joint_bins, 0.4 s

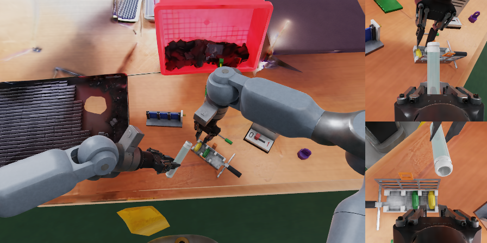R joints 27 58 -74 80 12 4 -73, 477 -91 49, -16 15 -98, 67 74 0, 23. L joints -17 -34 70 -114 -98 36 -3, 389 3 84, 12 -64 -76, -75 -56 36, 25. Camera 155 0 901, 43 -3 -90, -5 -100 1

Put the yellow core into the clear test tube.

124 134 125 123 124 139 131 58 128 128 128 128 128 128 128 0
